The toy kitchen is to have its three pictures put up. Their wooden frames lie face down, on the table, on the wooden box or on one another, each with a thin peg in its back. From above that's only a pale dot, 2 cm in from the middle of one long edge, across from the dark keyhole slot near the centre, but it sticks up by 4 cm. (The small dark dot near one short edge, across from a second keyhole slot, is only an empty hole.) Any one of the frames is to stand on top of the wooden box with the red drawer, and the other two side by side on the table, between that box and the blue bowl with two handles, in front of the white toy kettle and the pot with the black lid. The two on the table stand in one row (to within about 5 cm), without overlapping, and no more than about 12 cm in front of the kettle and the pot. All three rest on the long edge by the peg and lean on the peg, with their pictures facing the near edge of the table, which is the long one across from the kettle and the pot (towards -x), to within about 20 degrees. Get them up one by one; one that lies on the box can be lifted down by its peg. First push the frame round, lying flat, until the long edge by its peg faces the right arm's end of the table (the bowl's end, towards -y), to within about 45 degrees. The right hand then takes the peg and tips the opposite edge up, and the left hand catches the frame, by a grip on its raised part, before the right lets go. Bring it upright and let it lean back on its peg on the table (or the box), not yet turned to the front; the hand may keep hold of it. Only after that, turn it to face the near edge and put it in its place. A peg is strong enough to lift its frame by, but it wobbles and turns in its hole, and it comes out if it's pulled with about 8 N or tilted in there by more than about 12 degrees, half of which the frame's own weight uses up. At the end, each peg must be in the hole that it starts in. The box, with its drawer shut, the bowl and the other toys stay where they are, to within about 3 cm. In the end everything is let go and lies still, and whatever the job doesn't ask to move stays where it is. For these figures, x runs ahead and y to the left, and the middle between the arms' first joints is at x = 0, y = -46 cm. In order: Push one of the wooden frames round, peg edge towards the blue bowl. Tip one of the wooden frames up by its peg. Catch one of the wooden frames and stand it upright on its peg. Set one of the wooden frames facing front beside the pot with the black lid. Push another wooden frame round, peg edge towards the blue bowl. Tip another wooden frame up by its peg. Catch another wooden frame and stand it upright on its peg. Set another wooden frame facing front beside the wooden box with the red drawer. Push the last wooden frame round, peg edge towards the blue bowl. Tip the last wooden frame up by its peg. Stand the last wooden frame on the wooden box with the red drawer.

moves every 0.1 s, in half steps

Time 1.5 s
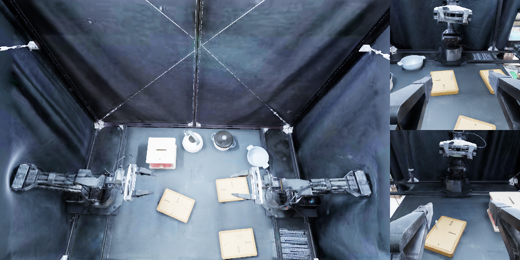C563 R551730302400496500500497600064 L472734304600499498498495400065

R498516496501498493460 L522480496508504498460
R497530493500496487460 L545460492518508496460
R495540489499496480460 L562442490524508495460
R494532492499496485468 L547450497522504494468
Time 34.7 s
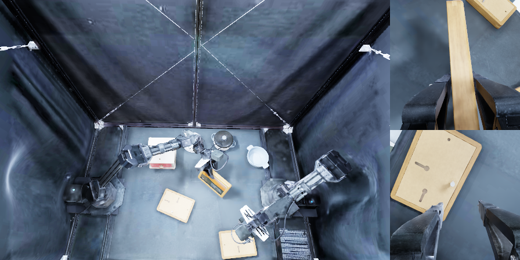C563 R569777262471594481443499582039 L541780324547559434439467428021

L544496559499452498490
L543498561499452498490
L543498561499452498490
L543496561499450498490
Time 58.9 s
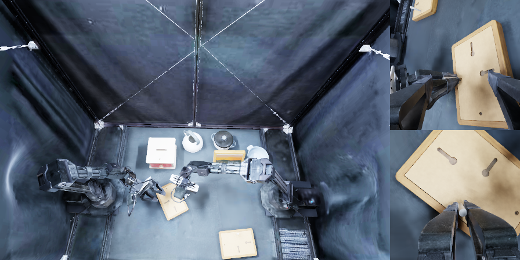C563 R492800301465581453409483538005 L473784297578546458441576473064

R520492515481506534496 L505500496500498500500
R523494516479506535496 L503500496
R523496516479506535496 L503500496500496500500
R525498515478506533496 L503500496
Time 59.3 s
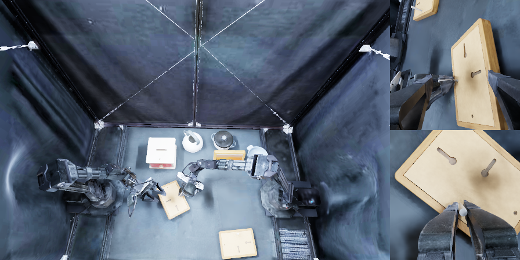C563 R495799303448565444415466540005 L474783296579546459442577473064

R525500515479506530496 L502502495
R525502515477506531496 L500502496501496502500
R525504515477504531496 L500502496
R521508512482506518496 L513514498
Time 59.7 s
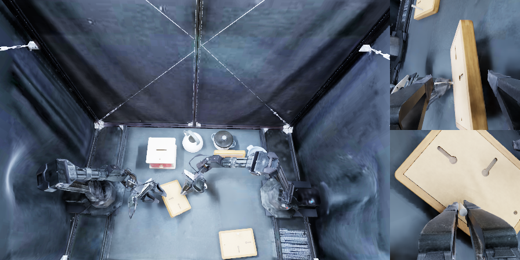C563 R498798304437546438423453544005 L474784295580546460442577473064

R518512509489506505496 L527526505
R516514506495504498496 L523522507
R516514506496502495496 L529514508
R519514507497500495496 L529514508
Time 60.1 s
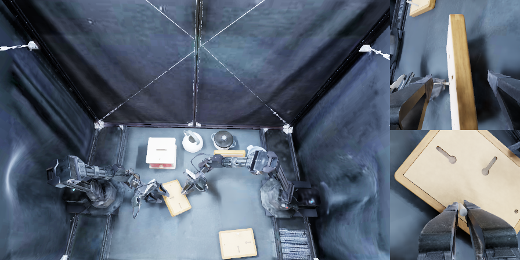C563 R498798305435543438425452546005 L478788296579547461441576472064

R519514507 L530516508
R519514507 L522508505
R519514507497502495496 L520500506
R518514509497502495496 L521500507
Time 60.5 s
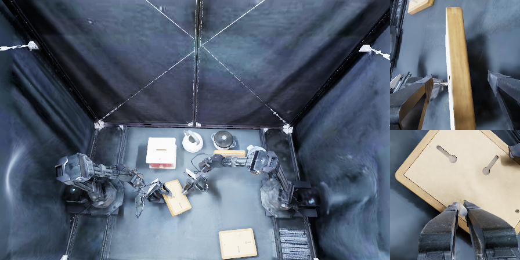C563 R498798305435543438425453546005 L481791297579547461441576472064

R518512509 L521498507
R519514507 L520498506
R520514508 L521498507
R520514508 L522498505
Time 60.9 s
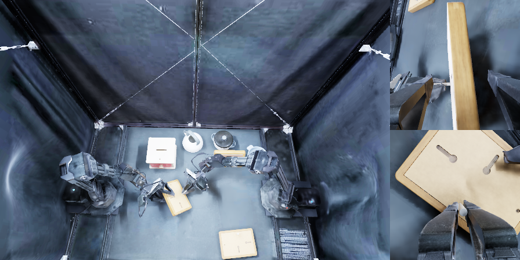C563 R499798305435543437425453546005 L484792298579547461441576471064

R518512509 L515498504
R517512507 L512494503
R517512507 L507492501
R515512508 L507494501
